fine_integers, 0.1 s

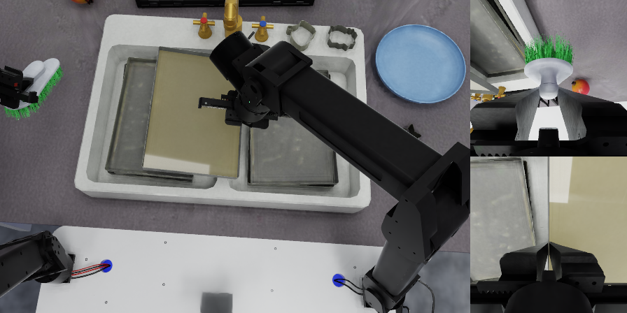R 291 -27 118, 16 16 -97, -1 99 16, 2. L 290 344 217, 53 -19 -82, 30 95 -3, 23. Camera -14 -32 816, 31 2 -95, 7 -100 1
29059,-2662,11780,-2,29733,2450,179,29027,34415,21697,3689,25192,-1592,2325

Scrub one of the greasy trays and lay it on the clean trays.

29107,-3730,11688,65,29802,1573,0,28541,34533,21612,4246,25271,-1420,0
